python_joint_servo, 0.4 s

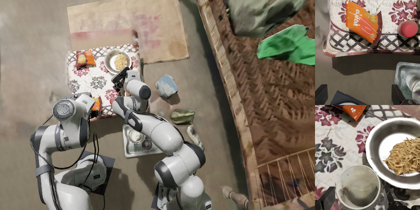R joints 31 39 15 -100 24 170 -46, 571 279 228, 26 51 -82, 89 -46 0, 73. L joints 31 -50 -15 -157 -12 107 -5, 287 345 401, -1 0 -100, 48 -88 0, 88. Camera 289 115 1386, 17 -10 -98, 28 -95 15
right.servo_j([0.545, 0.685, 0.255, -1.745, 0.415, 2.969, -0.804])
right.gripper.move(0.073)
left.servo_j([0.536, -0.870, -0.261, -2.741, -0.205, 1.873, -0.084])
left.gripper.move(0.088)

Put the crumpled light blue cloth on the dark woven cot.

right.servo_j([0.541, 0.666, 0.258, -1.763, 0.419, 2.964, -0.804])
